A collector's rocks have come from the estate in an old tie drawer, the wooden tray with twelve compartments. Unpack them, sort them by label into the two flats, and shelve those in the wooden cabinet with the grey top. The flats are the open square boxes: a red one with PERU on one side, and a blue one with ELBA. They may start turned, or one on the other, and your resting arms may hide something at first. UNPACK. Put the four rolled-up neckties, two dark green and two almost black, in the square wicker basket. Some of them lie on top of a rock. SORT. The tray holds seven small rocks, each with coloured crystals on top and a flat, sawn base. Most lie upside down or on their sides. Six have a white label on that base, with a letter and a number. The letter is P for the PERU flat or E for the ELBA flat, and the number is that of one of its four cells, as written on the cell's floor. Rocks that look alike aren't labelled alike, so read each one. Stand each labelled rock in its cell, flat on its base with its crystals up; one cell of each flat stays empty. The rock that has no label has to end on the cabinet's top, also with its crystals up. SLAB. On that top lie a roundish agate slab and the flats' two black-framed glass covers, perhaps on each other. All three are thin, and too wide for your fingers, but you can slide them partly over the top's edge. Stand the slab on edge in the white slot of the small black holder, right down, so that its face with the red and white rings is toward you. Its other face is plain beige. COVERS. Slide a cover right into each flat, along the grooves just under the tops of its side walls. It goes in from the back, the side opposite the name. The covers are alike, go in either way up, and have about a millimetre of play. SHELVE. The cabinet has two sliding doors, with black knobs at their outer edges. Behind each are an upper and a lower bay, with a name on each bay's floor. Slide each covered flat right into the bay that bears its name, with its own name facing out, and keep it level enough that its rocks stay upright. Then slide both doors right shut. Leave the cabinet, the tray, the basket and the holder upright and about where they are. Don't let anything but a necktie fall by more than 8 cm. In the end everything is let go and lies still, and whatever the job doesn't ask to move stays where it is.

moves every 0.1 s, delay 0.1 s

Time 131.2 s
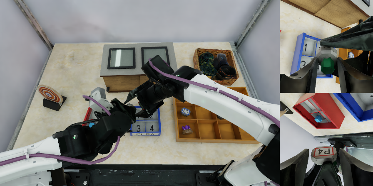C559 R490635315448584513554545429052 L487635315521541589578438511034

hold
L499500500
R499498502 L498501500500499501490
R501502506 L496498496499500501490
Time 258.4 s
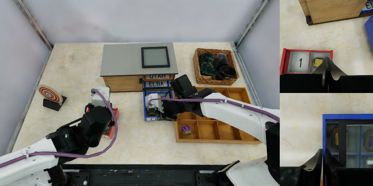C559 R516662316428569498496499600004 L466646323514541590599500484000

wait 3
R500499503499500501497
R501499504497500500497
R501498510494500500497
R502497514492500500497
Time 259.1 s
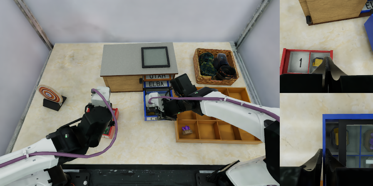C559 R517662318428569497497501600004 L466646323514541590599500484000

R502497516490500500497
R504498514489500500497
R504499507490499500497
R503499502491499500497
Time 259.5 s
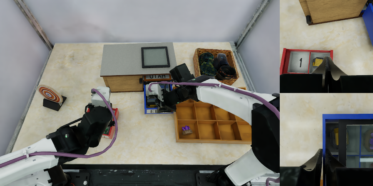C559 R517661327427568494499507600004 L466646323514541590599500484000

R502500494492498500497
R501500490494498500497
R501500491495498500497
R501500494495499500497
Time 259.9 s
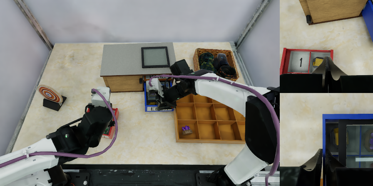C559 R517661327428568491498511599004 L466646323514541590599500484000

R500500500496499500497
R500500505496500500497
R500500505497499500497
R501500503497499500497
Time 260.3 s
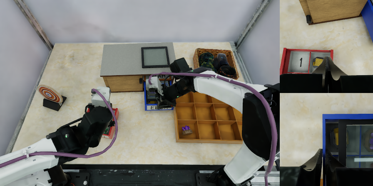C559 R517661330428568491498512599004 L466646323514541590599500484000

hold
hold
R501500498
R501500498
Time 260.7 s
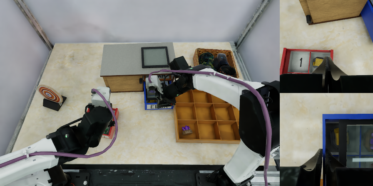C559 R517661331428568489497513599004 L466646323514541590599500484000

R501498498
R501497498
R501495497
R501493497
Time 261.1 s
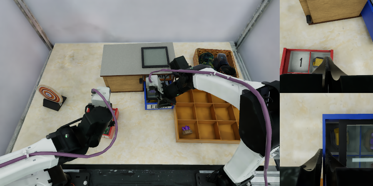C559 R517660331428568489497513599004 L466646323514541590599500484000

R500493498
R500492498
R500494498
R500495497
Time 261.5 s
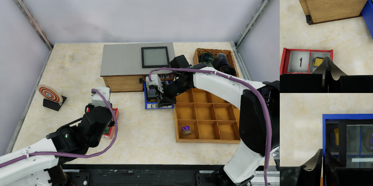C559 R517659331428568489497513599004 L466646323514541590599500484000

R500497496
R500497495
R500497496
R500497498
R500497502
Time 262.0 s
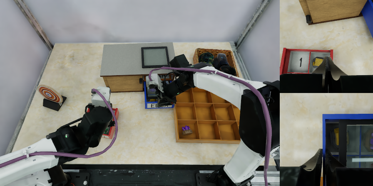C559 R518659331428568488497514599004 L466646323514541590599500484000

R499498506501500500497
R499499507
R499502509503500501497
R499503512505500501497
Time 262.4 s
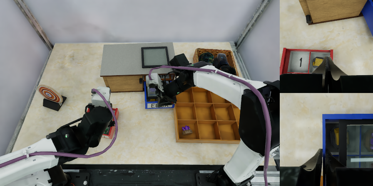C559 R518658331428568488497515599004 L466646323514541590599500484000

R498503512505500501497
R498504512505500501497
R498505512506500501497
R498505511505500501497
